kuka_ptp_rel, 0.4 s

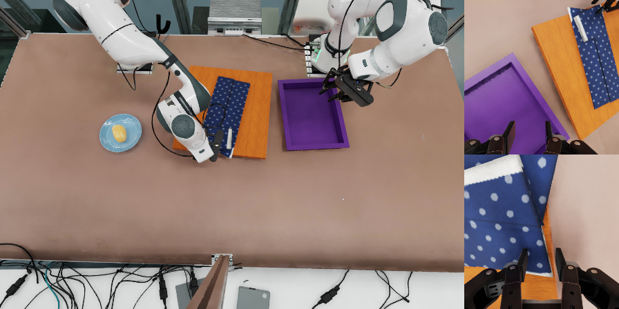R joints 27 40 11 -89 0 123 -40, 523 -103 89, -18 4 -98, 95 -23 -19, 40. L joints 9 -21 -17 -137 -29 111 35, 401 361 319, -9 -37 -93, -50 -79 36, 40. Camera 878 33 1050, -32 -1 -95, -2 100 -1

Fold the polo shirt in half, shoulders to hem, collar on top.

R: PTP_REL {A1 0.20, A2 0.01, A3 -0.17, A4 -0.03, A5 -0.37, A6 0.27, A7 0.17}
R: GRIP(40.2)
L: PTP_REL {A1 0.00, A2 0.48, A3 -0.02, A4 0.19, A5 0.12, A6 0.07, A7 0.00}
L: GRIP(40.4)
